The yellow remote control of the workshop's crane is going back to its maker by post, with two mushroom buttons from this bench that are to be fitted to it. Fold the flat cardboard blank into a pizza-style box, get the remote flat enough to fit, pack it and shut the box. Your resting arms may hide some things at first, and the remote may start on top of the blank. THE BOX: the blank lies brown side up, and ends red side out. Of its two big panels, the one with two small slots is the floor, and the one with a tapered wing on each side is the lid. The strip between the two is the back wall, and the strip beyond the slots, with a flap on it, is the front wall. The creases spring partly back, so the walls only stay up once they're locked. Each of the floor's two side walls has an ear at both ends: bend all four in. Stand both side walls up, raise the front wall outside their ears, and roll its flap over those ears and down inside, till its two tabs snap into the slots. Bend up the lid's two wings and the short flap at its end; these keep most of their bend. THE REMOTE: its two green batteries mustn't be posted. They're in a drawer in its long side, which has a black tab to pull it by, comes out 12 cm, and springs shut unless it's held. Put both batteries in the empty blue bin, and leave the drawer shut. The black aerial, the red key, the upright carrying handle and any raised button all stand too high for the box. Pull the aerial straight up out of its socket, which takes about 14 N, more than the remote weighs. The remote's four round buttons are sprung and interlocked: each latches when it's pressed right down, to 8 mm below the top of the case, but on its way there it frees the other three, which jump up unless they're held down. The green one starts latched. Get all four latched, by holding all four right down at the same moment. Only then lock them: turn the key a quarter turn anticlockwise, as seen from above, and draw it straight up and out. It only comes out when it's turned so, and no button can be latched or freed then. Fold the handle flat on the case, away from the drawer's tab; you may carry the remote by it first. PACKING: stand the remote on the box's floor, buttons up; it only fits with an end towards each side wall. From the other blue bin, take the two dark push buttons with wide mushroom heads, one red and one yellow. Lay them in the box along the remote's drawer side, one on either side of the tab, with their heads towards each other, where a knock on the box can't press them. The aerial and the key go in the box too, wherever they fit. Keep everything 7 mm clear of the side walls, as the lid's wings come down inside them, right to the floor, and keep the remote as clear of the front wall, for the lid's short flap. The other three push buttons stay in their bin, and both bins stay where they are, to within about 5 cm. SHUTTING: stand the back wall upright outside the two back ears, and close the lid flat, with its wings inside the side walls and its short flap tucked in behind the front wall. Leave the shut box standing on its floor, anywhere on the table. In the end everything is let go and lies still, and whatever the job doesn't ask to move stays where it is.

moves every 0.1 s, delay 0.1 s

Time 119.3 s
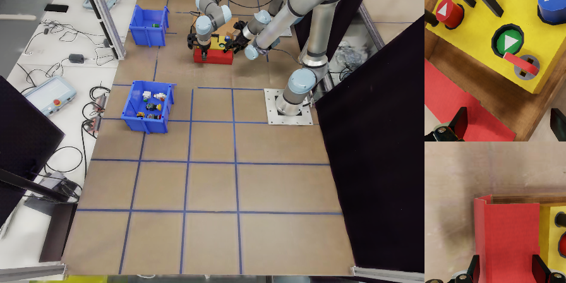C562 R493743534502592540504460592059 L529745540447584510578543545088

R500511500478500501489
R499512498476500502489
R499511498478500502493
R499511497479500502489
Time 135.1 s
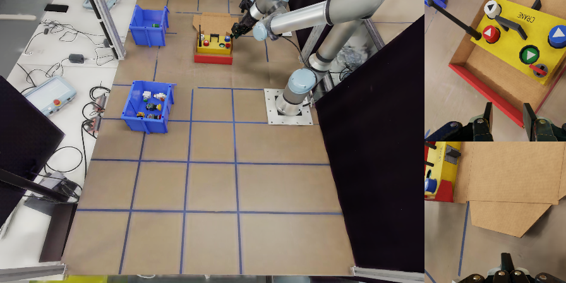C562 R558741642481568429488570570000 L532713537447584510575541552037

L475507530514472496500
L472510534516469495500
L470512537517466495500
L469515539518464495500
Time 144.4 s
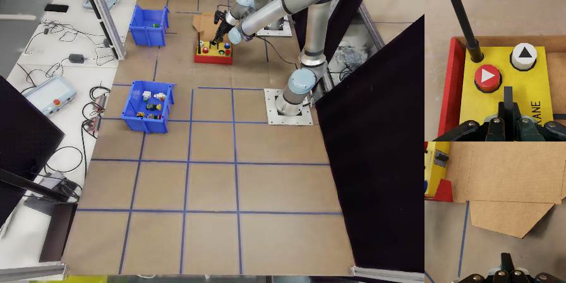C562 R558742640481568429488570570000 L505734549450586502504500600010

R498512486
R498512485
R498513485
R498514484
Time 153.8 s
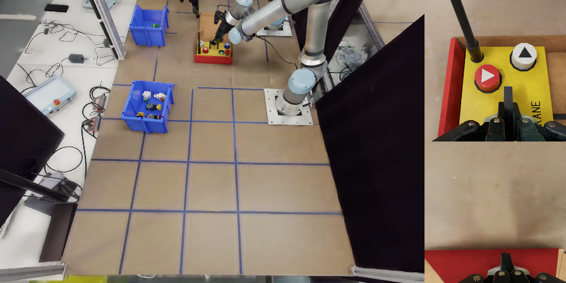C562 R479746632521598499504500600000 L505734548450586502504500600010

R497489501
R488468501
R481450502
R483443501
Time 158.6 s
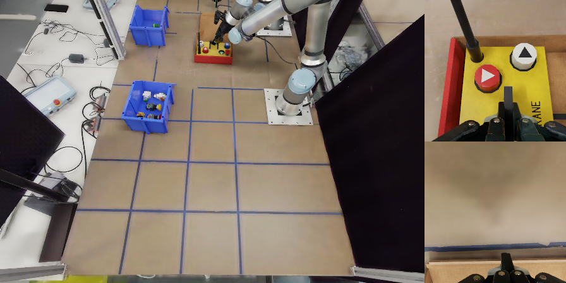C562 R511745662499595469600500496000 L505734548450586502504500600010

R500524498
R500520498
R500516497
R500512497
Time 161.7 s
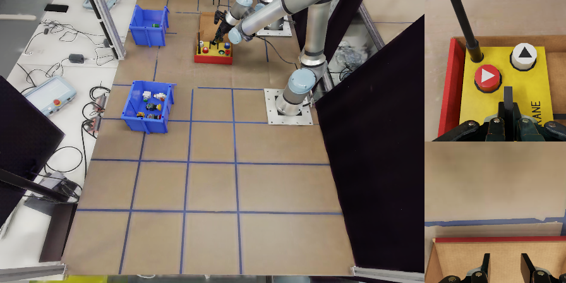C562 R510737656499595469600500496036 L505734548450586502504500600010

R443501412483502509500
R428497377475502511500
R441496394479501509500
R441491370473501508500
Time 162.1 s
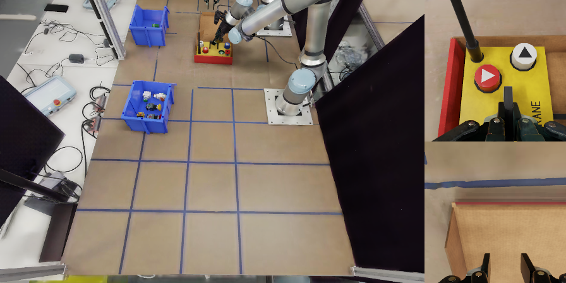C562 R498737638492590458600507495036 L505734548450586502504500600010

R459492402480500505500
R460486375474499504500
R465479352469498502500
R474481376474498501500
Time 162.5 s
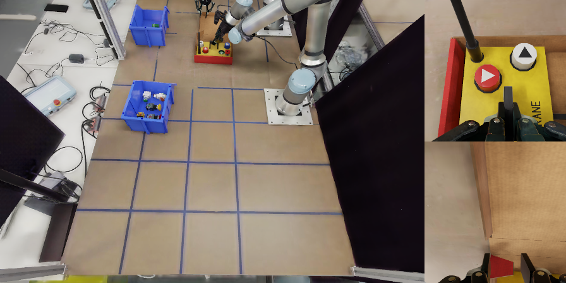C562 R486735611487580441599511492036 L505734548450586502504500600010

R482475360469497498500
R491481398477497497500
R498476387474496495500
R506474385474495494500
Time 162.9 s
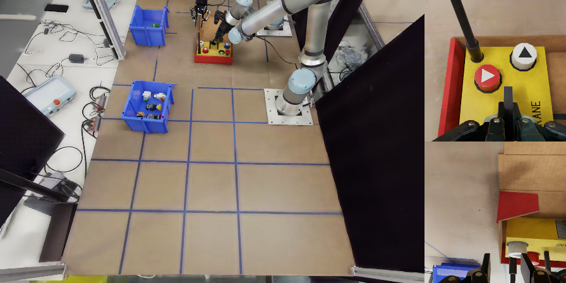C562 R481729579488564424599509492036 L505734548450586502504500600010

R511473388475495493500
R512477408479495493500
R510484436485497495500
R507491462491498496500
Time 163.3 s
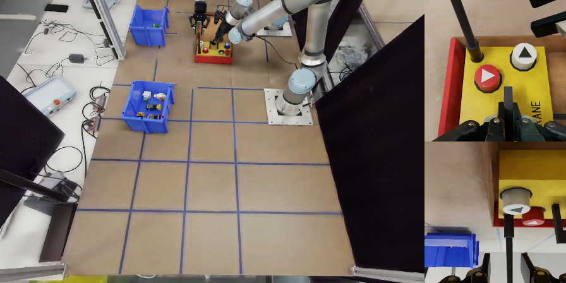C562 R482723554494547412600503495036 L505734548450586502504500600010

R505495480495499498500
R503498490
R502500495
R501500497
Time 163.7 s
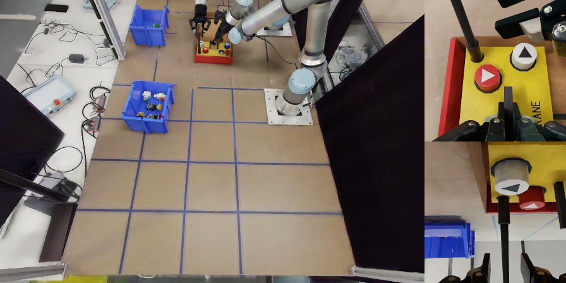C562 R484721547496542409600500496036 L505734548450586502504500600010

R501501498
hold
hold
hold
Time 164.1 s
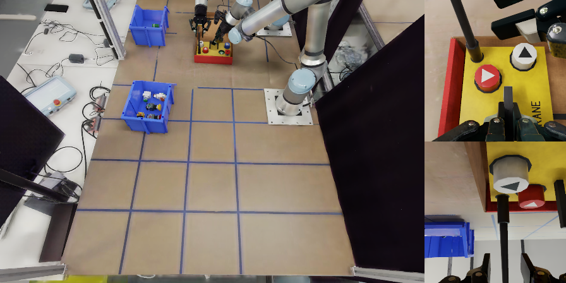C562 R484721547496542409600500496036 L505734548450586502504500600010

R500502495
R500504490
R499505487
R499506483
R499506481
R499506482
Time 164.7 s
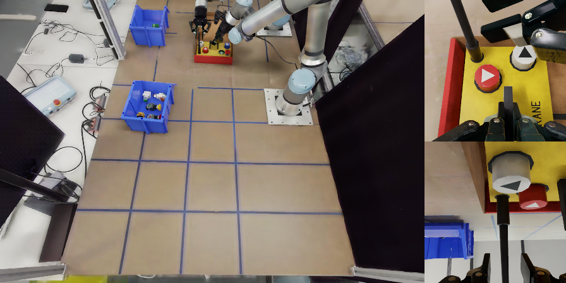C562 R484723544496542409600500496036 L505734548450586502504500600010

R499506481500499500494
R498506480500499500494
R498505481500499500494
R498503486
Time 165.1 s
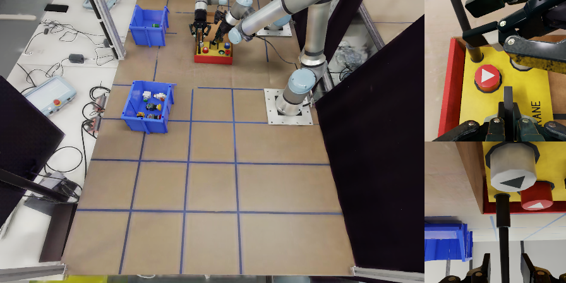C562 R484725538497542409600500497032 L505734548450586502504500600010

R498502491
R499501495
R499500498
R499499499500500501470
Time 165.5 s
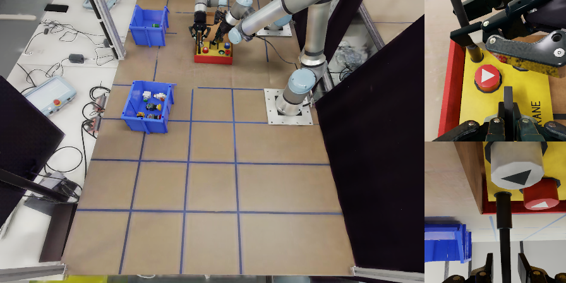C562 R484725536497542409600499497030 L505734548450586502504500600010

R499499500500500501470
R499499500500500500470
hold
R499500500500500500481
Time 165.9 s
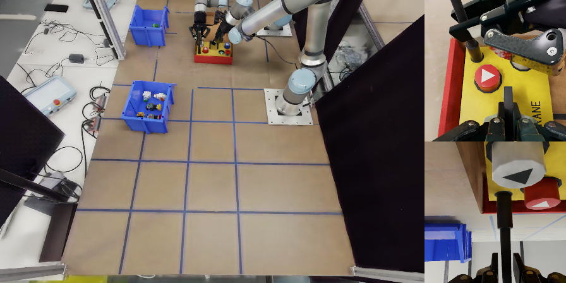C562 R484725536497542409600500497010 L505734548450586502504500600010

R500500500500500500490
R500500500500500500490
R500500500500500500490
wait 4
R500495500
R500490500
R500485500
R500481500
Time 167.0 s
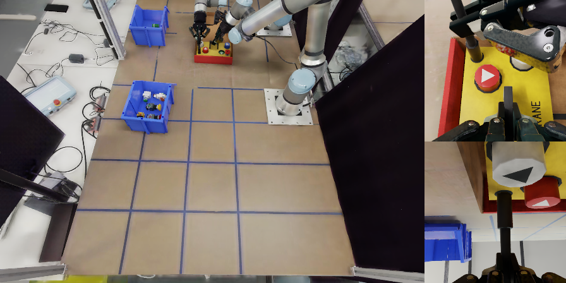C562 R484725536497542409600499497010 L505734548450586502504500600010

R500478500
R500478500
R500463500
R500448500
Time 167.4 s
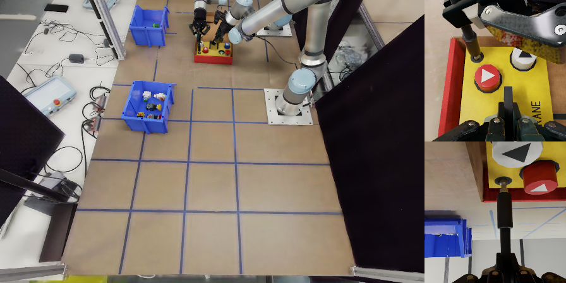C562 R484719536497542409600500497010 L505734548450586502504500600010

R490436513
R481429527
R482444526
R486460522
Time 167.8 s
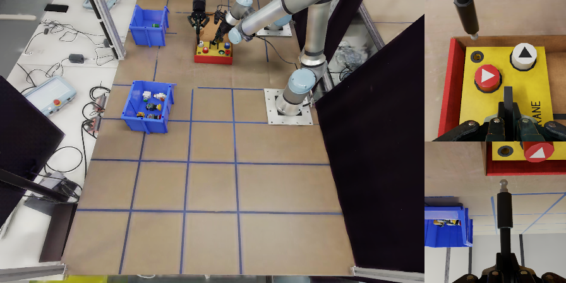C562 R481704539498542409600500497010 L505734548450586502504500600010

R492476514
R496488508
R498494504
R499497502
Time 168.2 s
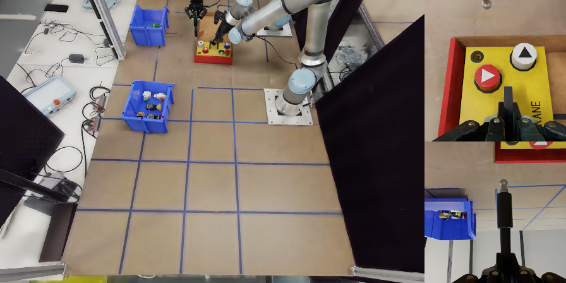C562 R479699542497542409600500497010 L505734548450586502504500600010

R499498501
hold
hold
hold
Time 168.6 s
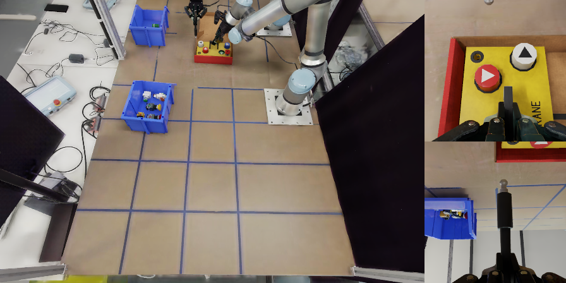C562 R479698543497542409600500497010 L505734548450586502504500600010

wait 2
L501500499500500499514
L501499499500500499512
L499492492500500499532
L498486484500500499532
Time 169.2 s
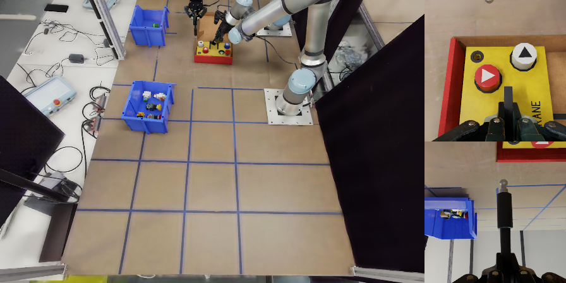C562 R478698543497542409600500497010 L505734548450587502504500600013

L496483480500500500537
L497484477501500500529
L497487479501500501519
L498493479500500501509
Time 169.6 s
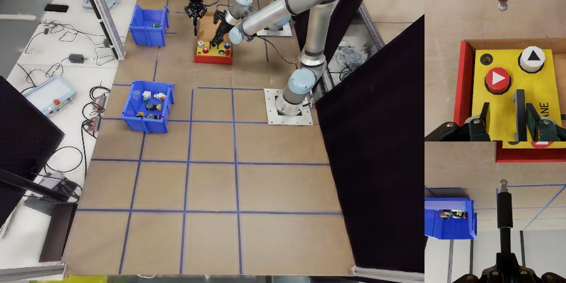C562 R479698543497542409600500497010 L504731543451587502504500600049

L498497479
L498499482
L498503482
L498505481
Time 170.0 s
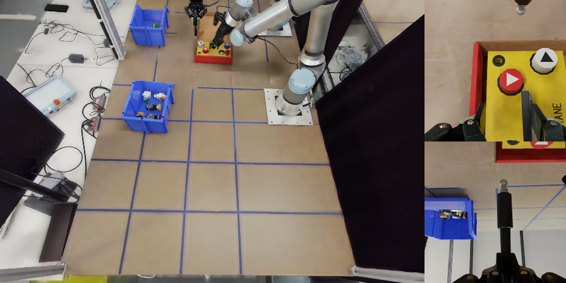C562 R479699543497542409600500497010 L504731539450587501504501600051

L499505484
L499508484
L499510485
L499514485
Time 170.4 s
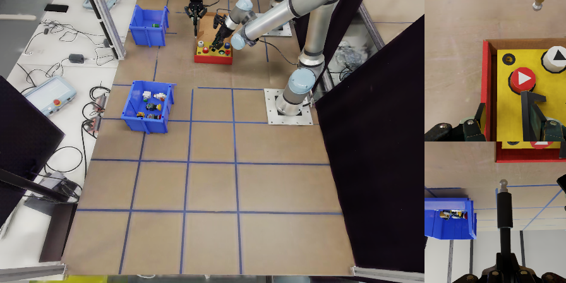C562 R479699543497542409600500497010 L504732535450587501504501600051

L499516486
L499518488
L499519490
L499517493
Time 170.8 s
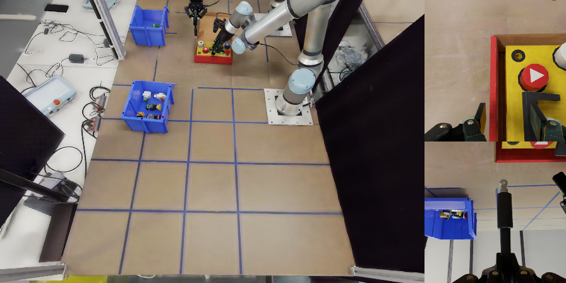C562 R479699543497542409600500497010 L504736531450587501504501600051

L499515495
L499511497
L499507498
L499503499
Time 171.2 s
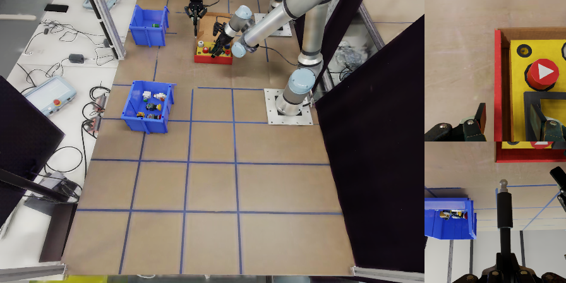C562 R479699543497542409600500497010 L504740530450587502504501600051

hold
L500483500
L500465500
L500448500
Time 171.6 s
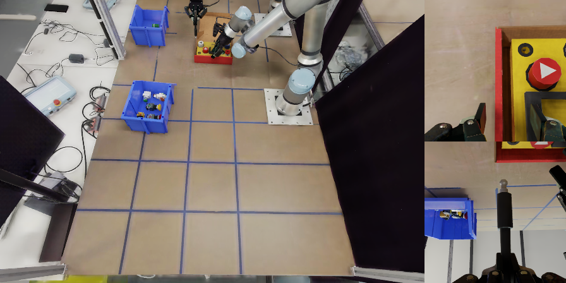C562 R479698543497542409600500497010 L504740530450587501504501600051

L499435501
L499447501
L500461501
L500476501
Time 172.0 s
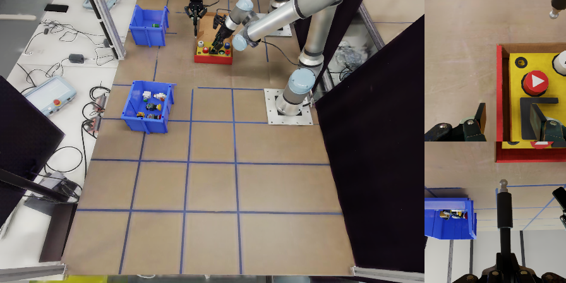C562 R479698543497542409600500497010 L504727530450587501504501600051

L500487501
L500492501
L500495501
L500497501
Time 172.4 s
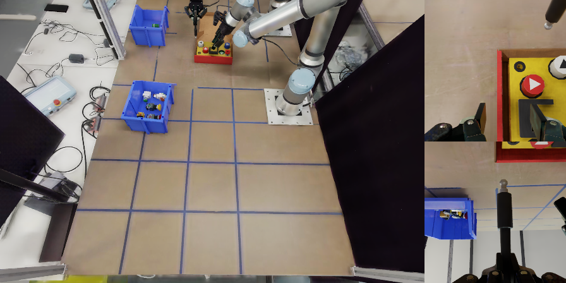C562 R479698543497542409600500497010 L504723530450587501504501600051

hold
hold
hold
hold
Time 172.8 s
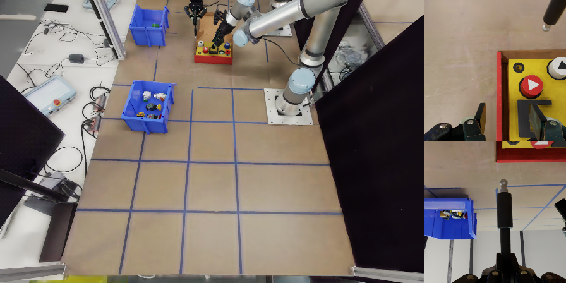C562 R479698543497542409600500497010 L504723530450586502504500600051

hold
R501501500501500499490
R502504501502501497490
R503509501504502493490
R505515502506503488490
R508521503509505482490
R511526504512507477490
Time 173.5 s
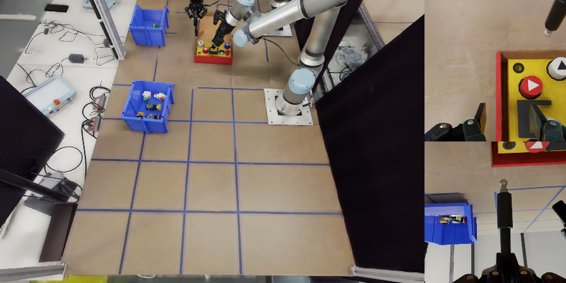C562 R479700543498545411600495495010 L504723530450586502504500600051

R513532506515509473490
R516536508517510469490
R518540511520512466490
R521542515522515464490
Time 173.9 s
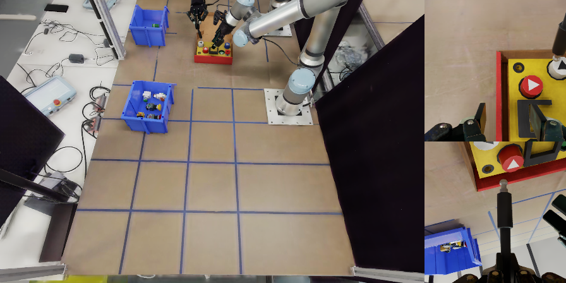C562 R482707544503555416596475487010 L504723530450586502504500600051

R523543518525517463490
R525543522528519462490
R527542525530521462490
R528540528532523463490
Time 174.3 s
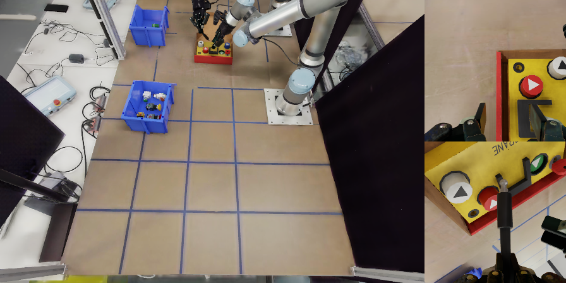C562 R488718549513570430579450464010 L504723530450587502504500600051

R528537532534524465490
R528534535535525467490
R527530537536526470490
R526526539537526472490
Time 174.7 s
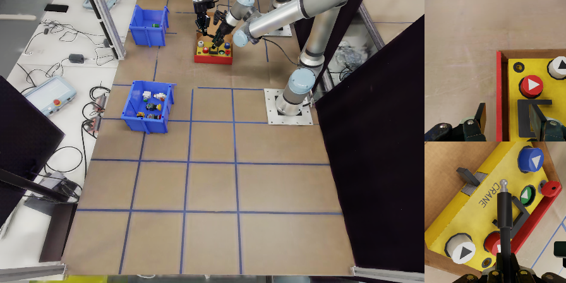C562 R494726556522581446556444439010 L504723530450587502504501600051

R525522539537526475490
R523519540537526479490
R521515539536525482490
R519511538534523485490
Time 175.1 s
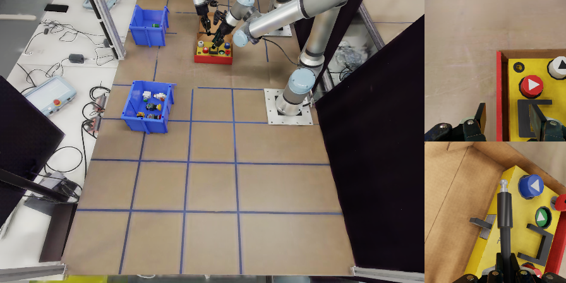C562 R500732565531589467529458414010 L504723530450587502504501600051

R516508536532521488490
R514505533529519490490
R511503529526516493490
R509502524522514494490
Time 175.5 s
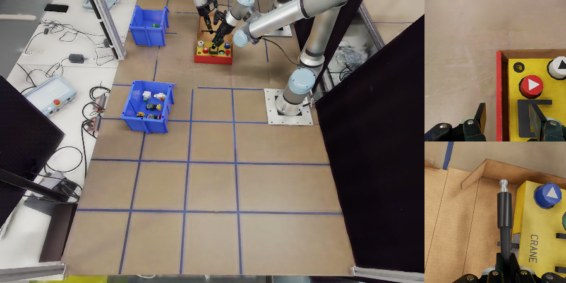C562 R503734574536592486509481402010 L504723530450587502504501600051

R507501519518511496490
R505501514513508497490
R503501509508505498490
R502501505504503499490
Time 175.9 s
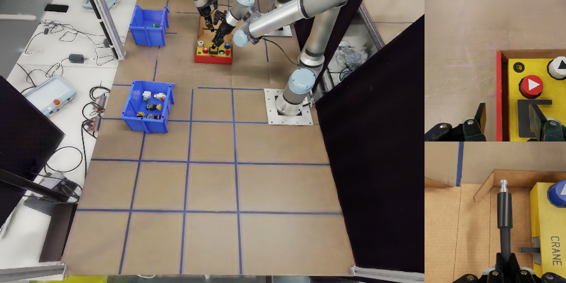C562 R505734579539592497498497400010 L504723530450587502504501600051

R502501502
R501502501
hold
hold
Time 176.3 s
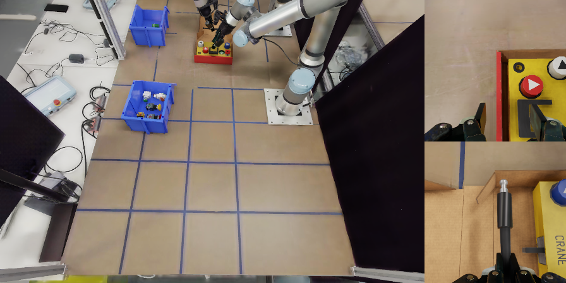C562 R505734580539592498497500400010 L504723530450587502504501600051

hold
hold
hold
hold
R500506500
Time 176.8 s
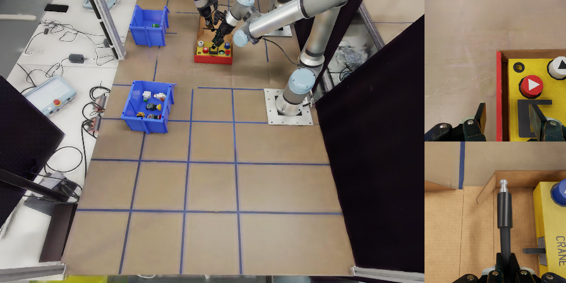C562 R506734580539592498496500400010 L504723530450587502504501600051

R500511500
R500517500
R501520500
R501523501
R501519501
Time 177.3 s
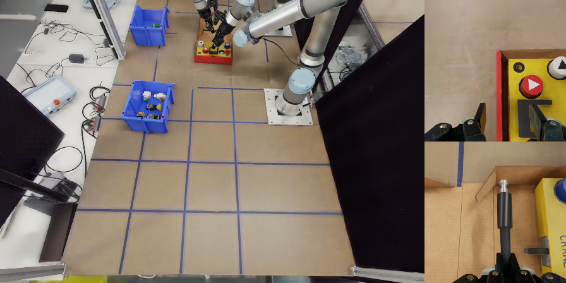C562 R506738580539592498496500400010 L504723530450587502504501600051

R500520501
R500520501
R500522501
R500523500
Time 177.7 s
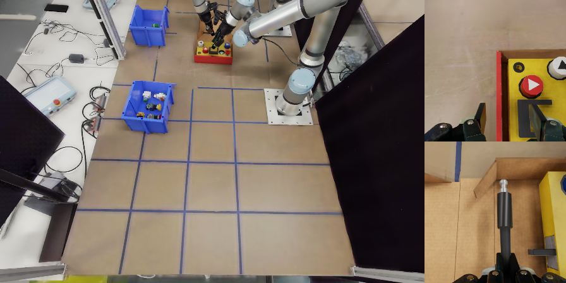C562 R506743581539592498496500400010 L504723530450587502504500600051

R501524500
R501519500
R500517500
R500514500
